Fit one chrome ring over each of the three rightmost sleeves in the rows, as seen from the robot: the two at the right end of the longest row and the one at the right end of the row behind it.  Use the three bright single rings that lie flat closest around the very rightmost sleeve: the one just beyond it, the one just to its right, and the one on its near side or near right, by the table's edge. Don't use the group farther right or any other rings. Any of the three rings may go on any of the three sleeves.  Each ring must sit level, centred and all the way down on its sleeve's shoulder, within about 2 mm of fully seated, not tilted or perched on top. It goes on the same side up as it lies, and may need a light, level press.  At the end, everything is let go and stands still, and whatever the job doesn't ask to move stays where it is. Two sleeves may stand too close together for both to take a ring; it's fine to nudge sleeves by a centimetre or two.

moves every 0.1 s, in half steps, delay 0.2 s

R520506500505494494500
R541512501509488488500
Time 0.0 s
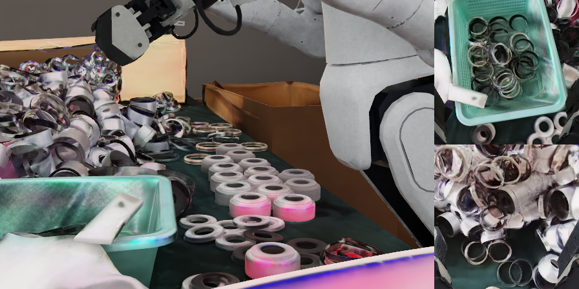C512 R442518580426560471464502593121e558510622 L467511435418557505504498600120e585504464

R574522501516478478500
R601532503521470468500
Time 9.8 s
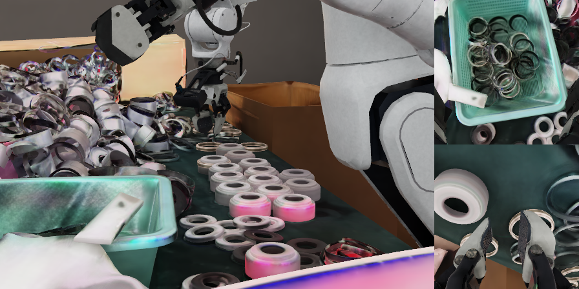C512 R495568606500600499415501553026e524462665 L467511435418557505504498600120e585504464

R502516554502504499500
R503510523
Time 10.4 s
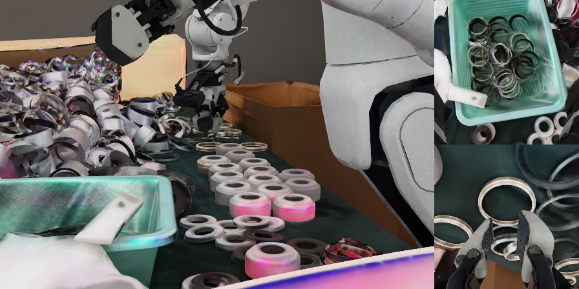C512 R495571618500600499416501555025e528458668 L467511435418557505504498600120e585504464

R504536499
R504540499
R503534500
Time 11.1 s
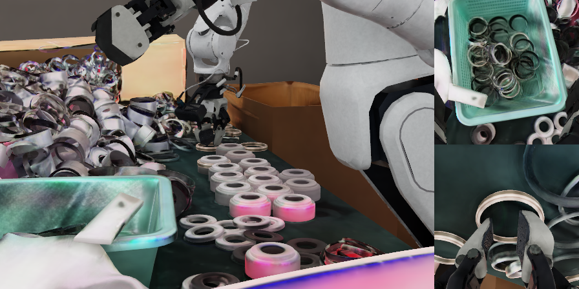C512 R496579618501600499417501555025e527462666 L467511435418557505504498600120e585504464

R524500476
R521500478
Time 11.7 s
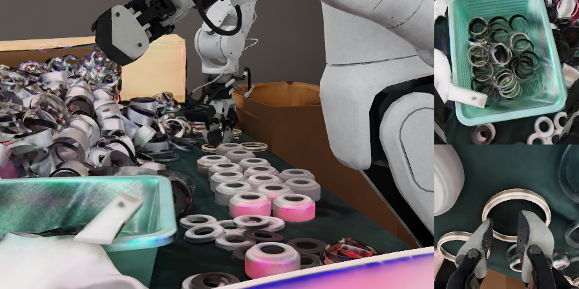C512 R501578614501600499417501555025e527462666 L467511435418557505504498600120e585504464

R492474503500500500540
R494480499500500500534
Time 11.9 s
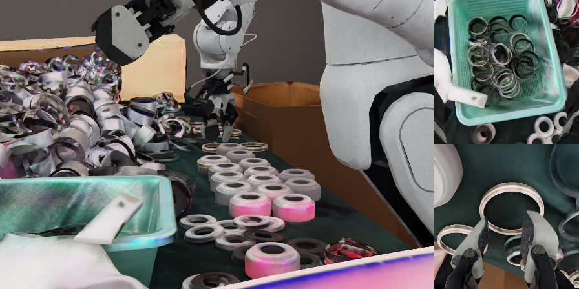C512 R500574615501600499417501555047e528460668 L467511435418557505504498600120e585504464

R498490497500500500521
R498496497498500501507
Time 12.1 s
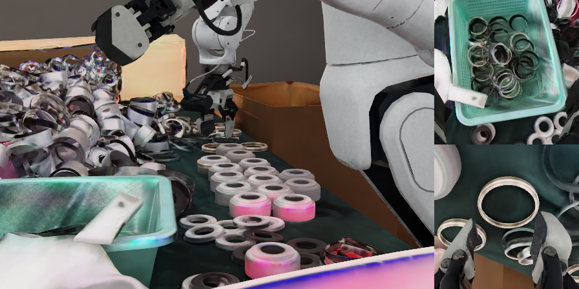C512 R500573615501600499417501555066e528459668 L467511435418557505504498600120e585504464

hold
hold
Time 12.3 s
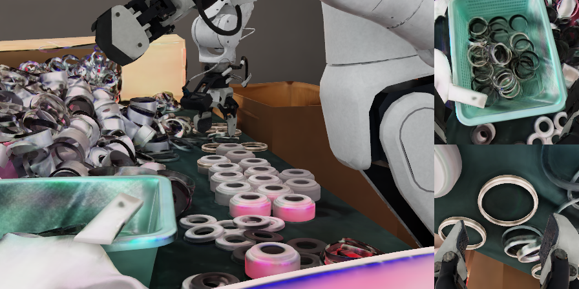C512 R499572615501600499417501555079e529459668 L467511435418557505504498600120e585504464

hold
hold
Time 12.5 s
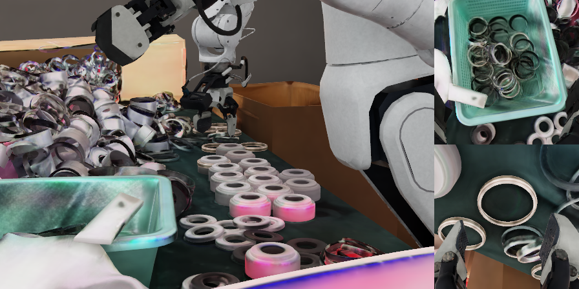C512 R499572615501600499417501555080e529459668 L467511435418557505504498600120e585504464

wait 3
R499512498
R497522500
R500526503
R500522503
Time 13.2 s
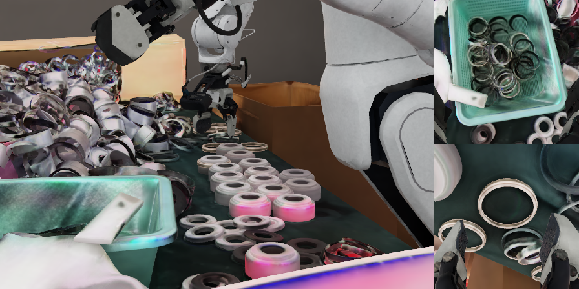C512 R499573614500600498417501555080e528459668 L467511435418557505504498600120e585504464

R501516502
R501514502
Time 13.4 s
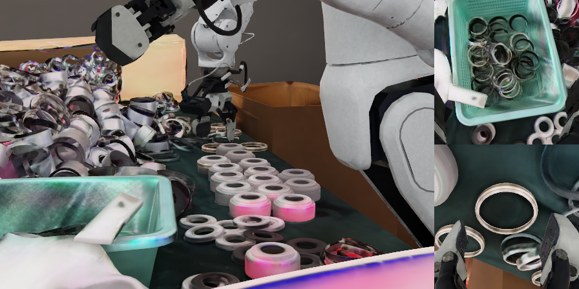C512 R499576615500600498417501555080e527461667 L467511435418557505504498600120e585504464

R501514502
R501516502
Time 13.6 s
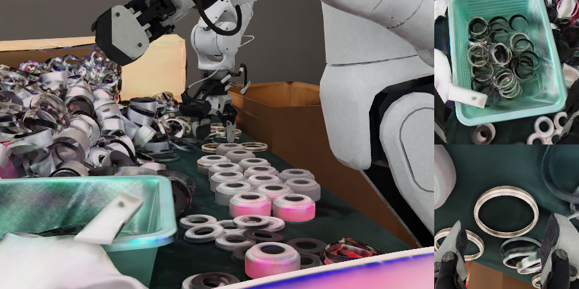C512 R499576615500600498417501555080e527461667 L467511435418557505504498600120e585504464

R501516502
R501512502
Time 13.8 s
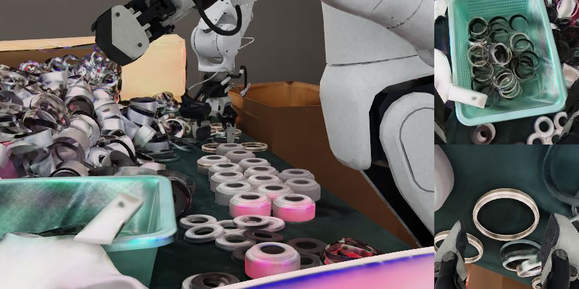C512 R499578615500600498417501555080e527462667 L467511435418557505504498600120e585504464

R503508500502500499475
R500504500502500499475
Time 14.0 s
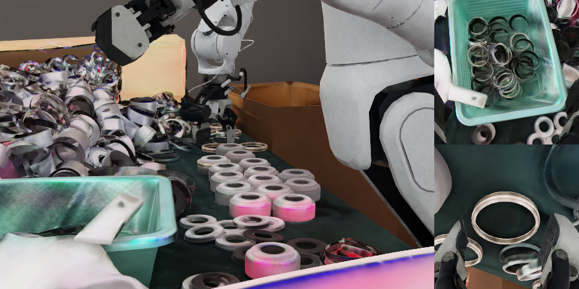C512 R499579615500600498417501555080e527463666 L467511435418557505504498600120e585504464

R501502502500500500485
R501502502500500500487
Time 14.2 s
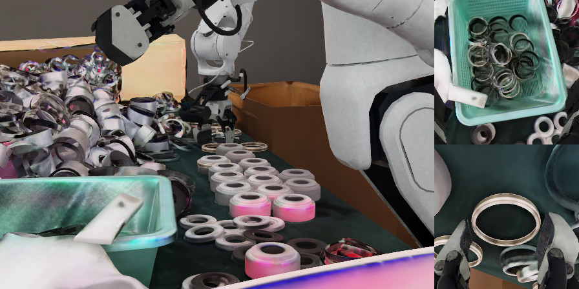C512 R499579615501600498417501555071e526463666 L467511435418557505504498600120e585504464

R502502503502500499487
R502502503502500499487
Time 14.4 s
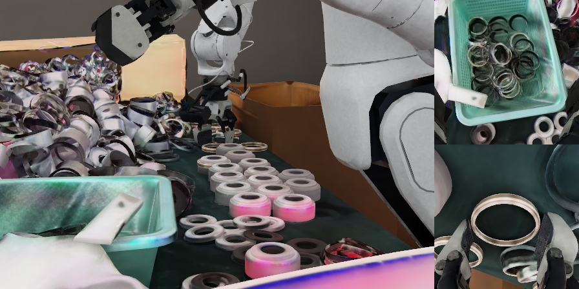C512 R498579614501600498417502555070e526463666 L467511435418557505504498600120e585504464

hold
hold
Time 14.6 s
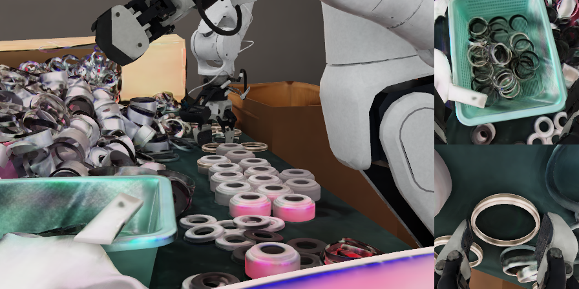C512 R499579614501600498417502555070e526463666 L467511435418557505504498600120e585504464

R501474502
R501444502
R497440487500496503490
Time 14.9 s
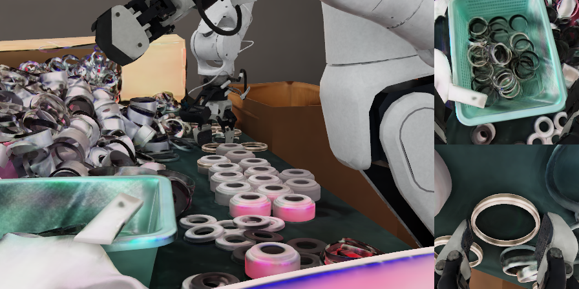C512 R499579615501600499417502555070e527462666 L467511435418557505504498600120e585504464

R500452477498492504490
R513472449498484501490
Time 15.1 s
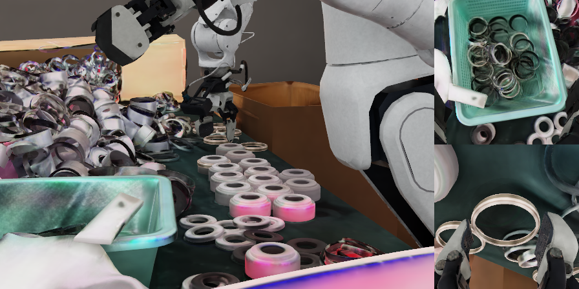C512 R500572615501600500416501555070e528459668 L467511435418557505504498600120e585504464

R522484430498478501490
R528498412497472500490
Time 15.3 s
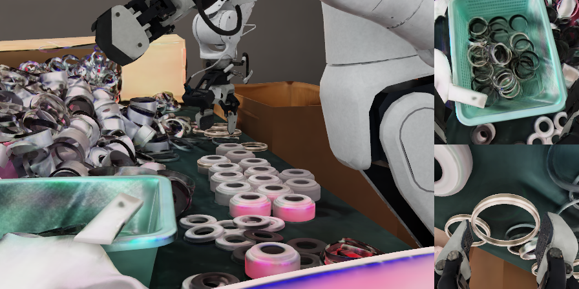C512 R500569612501600500414501552070e528459668 L467511435418557505504498600120e585504464

R529508414498472501490
R523512432498480501490
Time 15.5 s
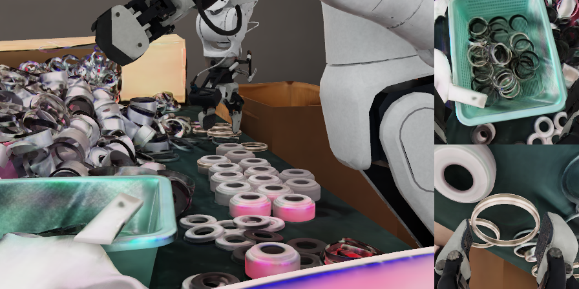C512 R504569603501600500409501542070e525463665 L467511435418557505504498600120e585504464

R519514452499486498490
R507508479499494498490
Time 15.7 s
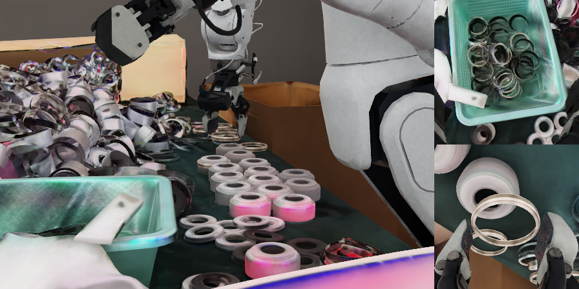C512 R506570595501600499406501534070e522467662 L467511435418557505504498600120e585504464

R501502494e507510499
Re510506503
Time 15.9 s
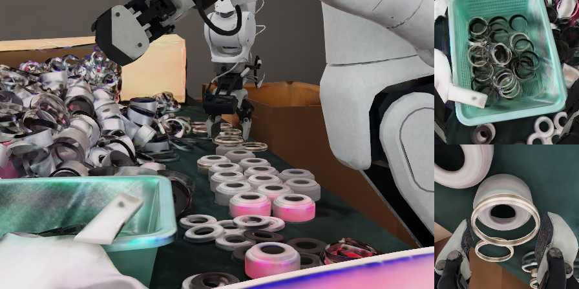C512 R507571593501600499405501532070e521469660 L467511435418557505504498600120e585504464

hold
hold
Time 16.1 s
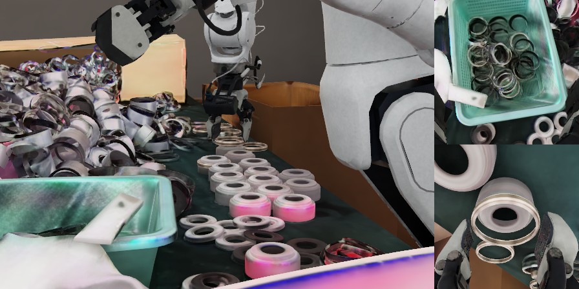C512 R507571592501600499405502532070e521470660 L467511435418557505504498600120e585504464

hold
hold
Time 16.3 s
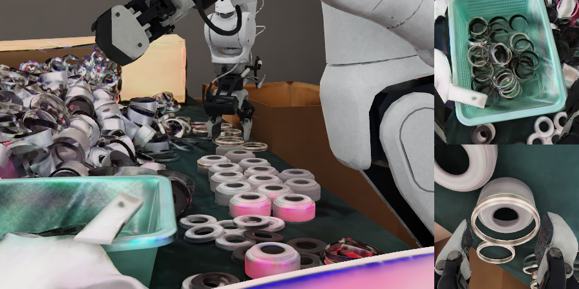C512 R507571593501600499405502532070e522470660 L467511435418557505504498600120e585504464

hold
hold
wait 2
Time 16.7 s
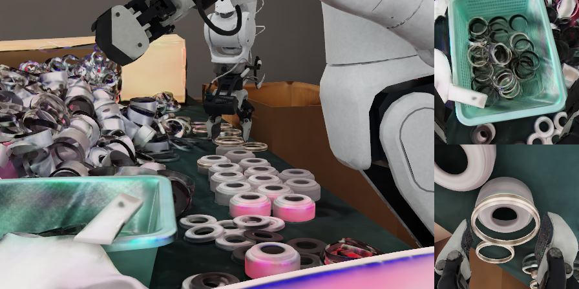C512 R507571593501600499405502532070e522470660 L467511435418557505504498600120e585504464

hold
R503508500
R504514499
R505514496
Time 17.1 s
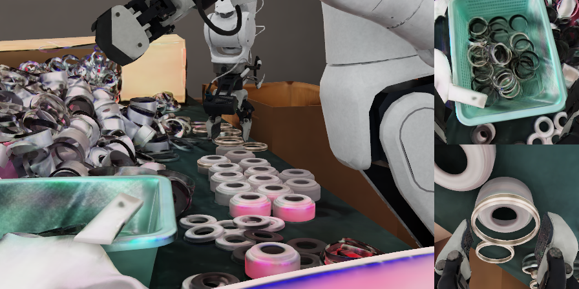C512 R507571593501600499405501532070e522470660 L467511435418557505504498600120e585504464

R502512496
R500512497
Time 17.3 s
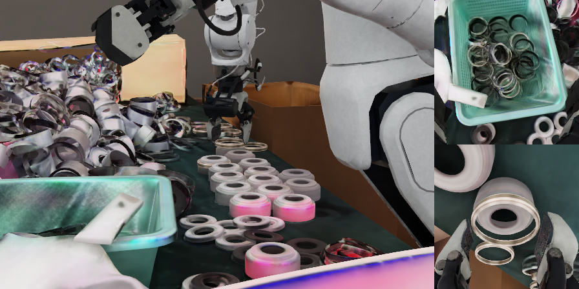C512 R507572593501600499405501532069e522470660 L467511435418557505504498600120e585504464

R502514496
R503510498
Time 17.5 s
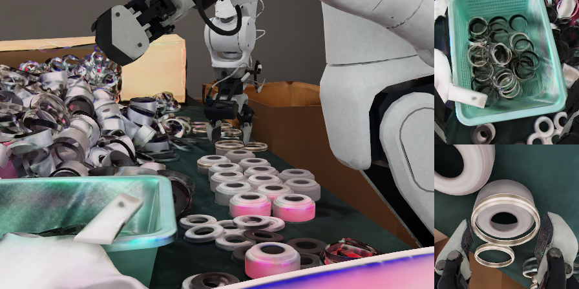C512 R507574593501600499405501532069e522471660 L467511435418557505504498600120e585504464

R503508498
R500512497
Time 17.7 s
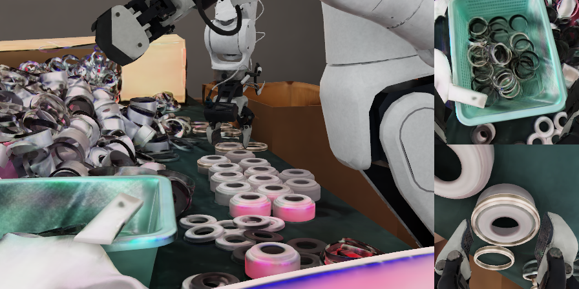C512 R507575593501600499405501532069e521472659 L467511435418557505504498600120e585504464

R500510497
R502506496
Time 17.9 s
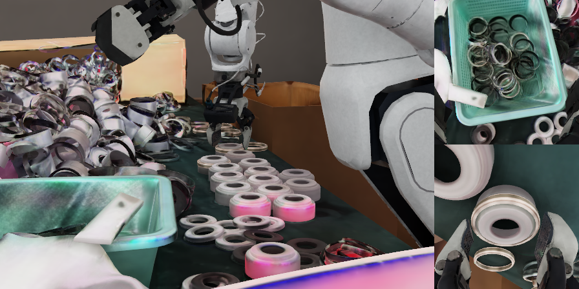C512 R507576593501600499405501532069e521472659 L467511435418557505504498600120e585504464

R502506496
R502502496498500501514
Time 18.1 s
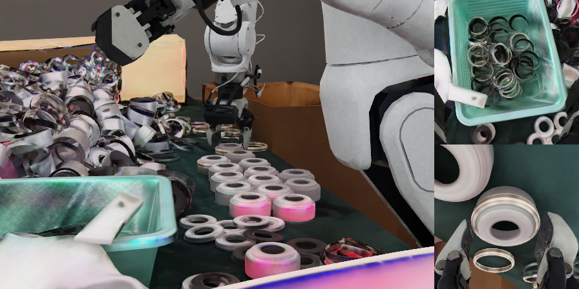C512 R507576593501600499405501532069e521472659 L467511435418557505504498600120e585504464

R502500496498500501512
R503500498500500500508
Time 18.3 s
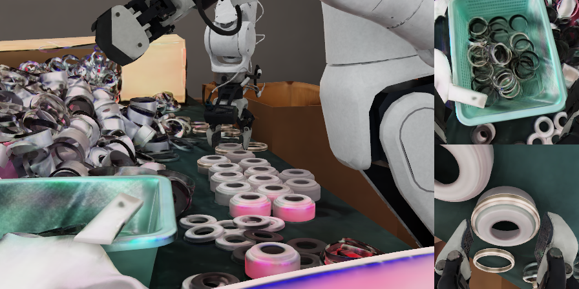C512 R507576593501600499405501532071e521472659 L467511435418557505504498600120e585504464

hold
hold
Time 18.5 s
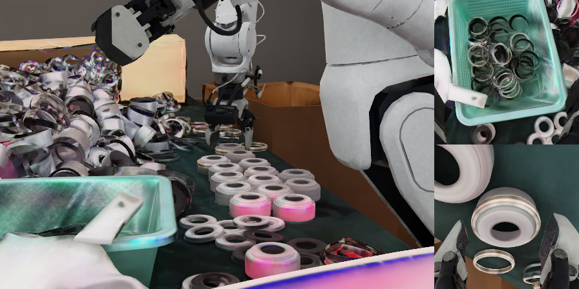C512 R507576593501600499405501532080e521472659 L467511435418557505504498600120e585504464

R502498496
R502498496
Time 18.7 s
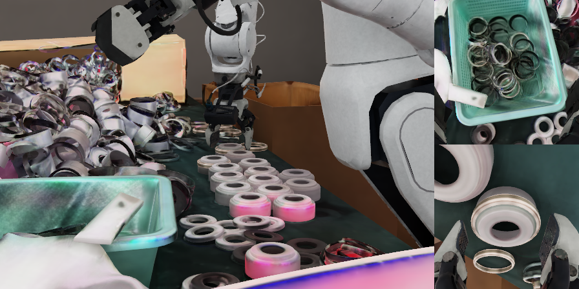C512 R508576593501600499405501532080e521472659 L467511435418557505504498600120e585504464

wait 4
R499478498
R500458500
R505462516
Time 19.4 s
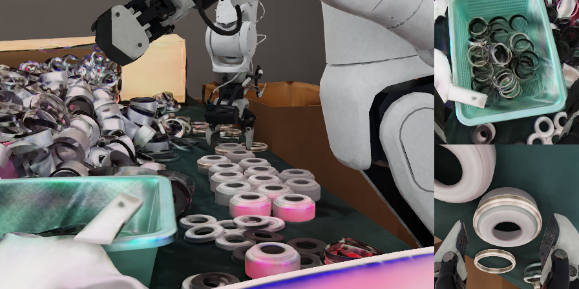C512 R508574592501600499405501532080e522471659 L467511435418557505504498600120e585504464

R513476533
R532488564
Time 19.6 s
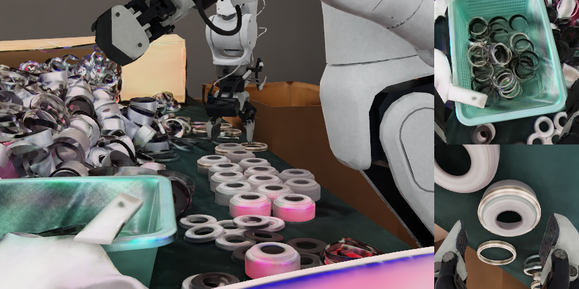C512 R508570593501600499405501532080e523469661 L467511435418557505504498600120e585504464

R548492587
R555504597
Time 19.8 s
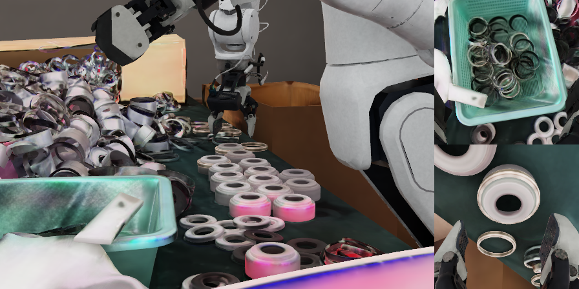C512 R510569597500600498405501532080e525466664 L467511435418557505504498600120e585504464

R552512589
R540514565
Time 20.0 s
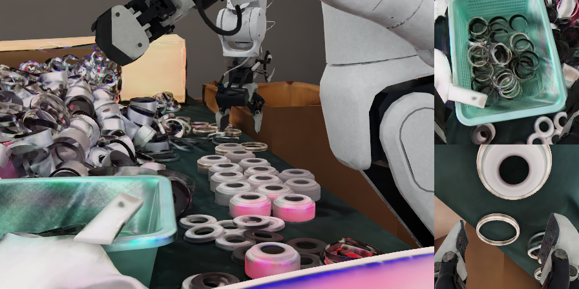C512 R514568606500600498405501532080e530460668 L467511435418557505504498600120e585504464

R530514545
R513510523
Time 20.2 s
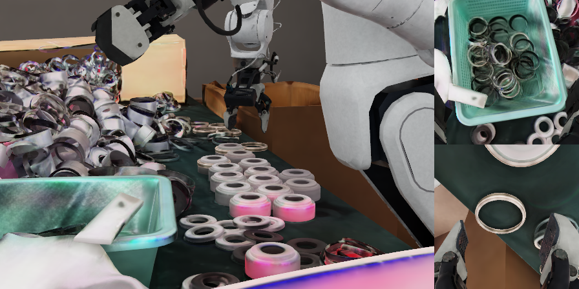C512 R519570614500600498405501532080e534455671 L467511435418557505504498600120e585504464

R505504514
R501502504
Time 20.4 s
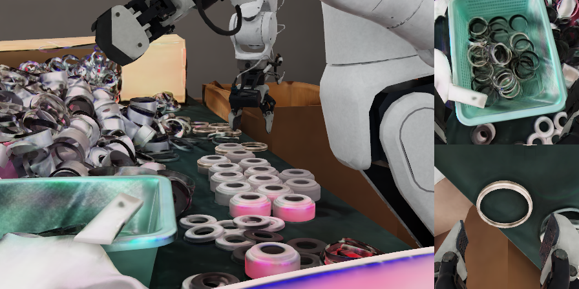C512 R521571617501600499405501532080e536453672 L467511435418557505504498600120e585504464

R501502504
hold
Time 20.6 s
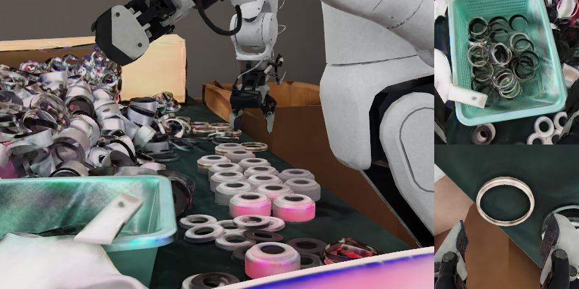C512 R521571618501600499405501532080e536453672 L467511435418557505504498600120e585504464

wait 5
R502514499
R502524499
R503526498
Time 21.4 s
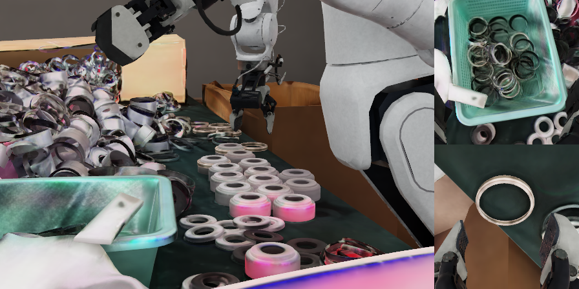C512 R521572618501600499405501532080e536453672 L467511435418557505504498600120e585504464

R503520498
R503516498
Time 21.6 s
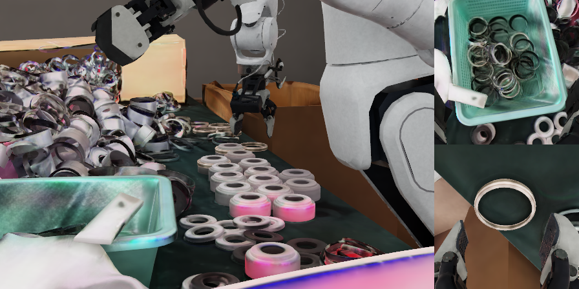C512 R522574618501600499405501532080e535455672 L467511435418557505504498600120e585504464

R500514497
R499514498
